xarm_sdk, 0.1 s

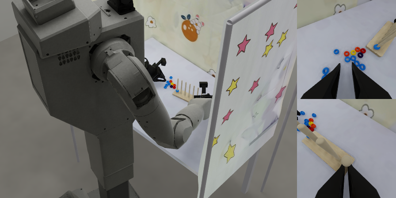R 617 111 29, 38 64 -67, 86 -52 -1, 7. L 542 372 33, 68 -30 -67, -40 -92 0, 29. Base. Camera -471 -1095 1563, 38 62 -69, 85 -53 0
right.set_servo_cartesian([616.9, 110.5, 28.6, -179.4, -48.2, 58.4])
right.set_gripper_position(69)
left.set_servo_cartesian([542.4, 371.9, 32.6, -180.0, -47.8, -23.8])
left.set_gripper_position(277)
base.move(0.0, 0.0, 0.0)

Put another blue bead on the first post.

right.set_servo_cartesian([614.9, 110.5, 26.8, -179.0, -47.6, 58.2])
right.set_gripper_position(27)
left.set_servo_cartesian([542.4, 371.1, 32.4, -180.1, -47.8, -23.7])
left.set_gripper_position(282)
base.move(-0.2, 0.1, 0.0)
